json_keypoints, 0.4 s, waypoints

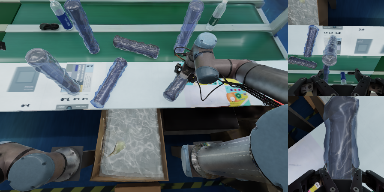R 446 -276 64, 0 0 -100, 63 78 0, 62. L 370 448 431, 48 0 -88, -1 100 -1, 88. Camera 76 -8 743, 36 -4 -93, -3 -100 3
{"right": {"points": [445.8, -275.5, 184.3, 419.9, -308.0, 64.5, 471.3, -244.1, 64.2]}, "left": {"points": [312.3, 448.0, 535.7, 369.9, 501.5, 430.3, 370.5, 393.9, 431.0]}}

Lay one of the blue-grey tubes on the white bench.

{"right": {"points": [447.3, -275.9, 186.5, 434.6, -292.7, 66.6, 460.8, -260.3, 66.5]}, "left": {"points": [370.8, 340.8, 545.3, 415.2, 387.9, 430.7, 396.5, 281.9, 430.5]}}
